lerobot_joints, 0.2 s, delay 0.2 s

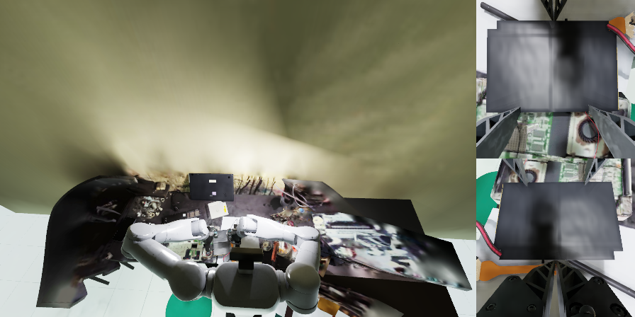R joints -36 -65 0 -94 24 45 35, 299 95 50, -5 43 -90, 99 12 0, 0. L joints -6 -26 51 -114 -42 28 -22, 281 212 49, 4 -24 -97, -99 -15 0, 78. Camera -126 6 1315, 67 4 -74, 5 -100 -2
{"right_j1.pos": -36.4, "right_j2.pos": -65.3, "right_j3.pos": 0.0, "right_j4.pos": -94.0, "right_j5.pos": 24.0, "right_j6.pos": 45.2, "right_j7.pos": 35.0, "right_grip.pos": 0, "left_j1.pos": -6.5, "left_j2.pos": -25.7, "left_j3.pos": 51.4, "left_j4.pos": -113.9, "left_j5.pos": -42.2, "left_j6.pos": 28.5, "left_j7.pos": -21.8, "left_grip.pos": 99}

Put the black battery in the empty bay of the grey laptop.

{"right_j1.pos": -43.3, "right_j2.pos": -79.8, "right_j3.pos": 3.4, "right_j4.pos": -84.9, "right_j5.pos": 27.7, "right_j6.pos": 41.9, "right_j7.pos": 25.2, "right_grip.pos": 0, "left_j1.pos": -16.3, "left_j2.pos": -11.2, "left_j3.pos": 59.3, "left_j4.pos": -105.6, "left_j5.pos": -25.2, "left_j6.pos": 11.6, "left_j7.pos": -38.8, "left_grip.pos": 100}
